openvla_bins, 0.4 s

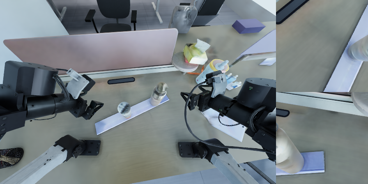R 239 -6 393, -35 -41 84, 92 -33 22, 98. L -193 27 375, 33 -4 94, 82 51 -26, 98. Camera 578, 1 -44 -90

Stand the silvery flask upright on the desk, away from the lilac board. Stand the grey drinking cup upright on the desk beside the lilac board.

85 149 144 168 102 106 255 176 164 143 137 153 168 255
